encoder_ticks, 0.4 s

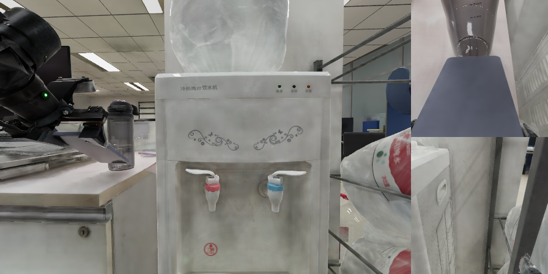R joints 4 2 0 1 4 0, 246 -298 155, 100 -2 -6, -2 -100 2, 88. L joints -11 87 40 15 -6 -4, 411 244 85, 80 -4 -60, -5 -100 0, 79. Camera 74 -10 108, 100 1 -3, 1 -100 -1
2097,2068,2050,2056,2099,2046,88,1926,3042,2504,2217,1975,2005,79

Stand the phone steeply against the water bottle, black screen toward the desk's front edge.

2097,2068,2050,2056,2099,2046,88,1923,3033,2509,2239,1965,2006,73
